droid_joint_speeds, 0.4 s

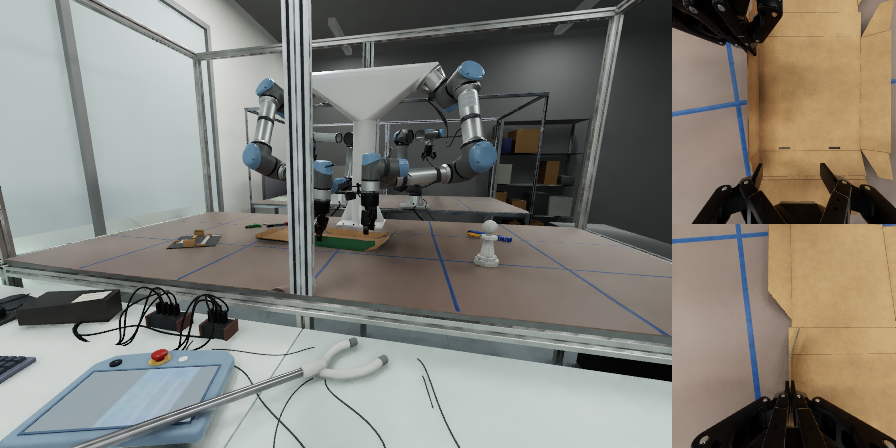R joints 39 -37 66 -89 117 157, 546 -99 40, -8 -9 -99, -99 16 7, 4. L joints -36 -135 -81 -95 -114 35, 507 109 67, 0 0 -100, -99 16 0, 88. Camera 1688 256 341, -95 -23 -20, -24 97 0

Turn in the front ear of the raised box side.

[0.00, 0.00, 0.00, 0.00, 0.00, 0.00, 1.00, -0.08, -0.01, 0.06, -0.03, -0.05, 0.07, 0.00]
